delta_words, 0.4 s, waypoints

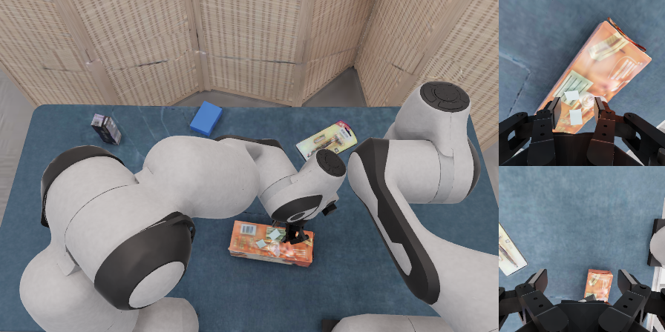R 296 772 314, 2 100 -3, 0 -3 -100, 85. L 97 980 273, -22 96 -15, 46 -3 -89, 40. Camera 1081, 1 90 43, 100 -1 0

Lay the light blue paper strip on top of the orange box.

L left 10 up 50 away 3 tipaway 2 cw 1 tipleft 1 close 1
